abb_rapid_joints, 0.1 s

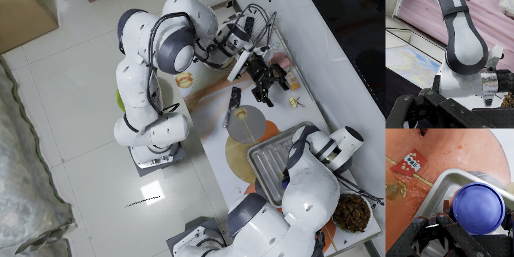R joints 43 21 -27 -118 0 103 -17, 415 -148 123, -50 -29 -82, -50 87 0, 61. L joints 71 21 -47 -133 -70 76 21, 446 164 350, 0 -97 26, -50 -22 -84, 84. Camera 53 30 1194, 9 19 -98, 91 -42 0
T_ROB_R: MoveAbsJ [43.4,21.1,-26.8,-117.7,0.2,102.7,-16.9], vmax, fine, tool0;
T_ROB_R: g_MoveTo 60.6;
T_ROB_L: MoveAbsJ [70.6,20.6,-46.9,-132.9,-70.3,75.8,21.1], vmax, fine, tool0;
T_ROB_L: g_MoveTo 84.3;

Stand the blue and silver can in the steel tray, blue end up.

T_ROB_R: MoveAbsJ [43.0,22.7,-26.3,-117.9,1.0,104.5,-17.3], vmax, fine, tool0;
T_ROB_R: g_MoveTo 59.9;
T_ROB_L: g_MoveTo 83.6;
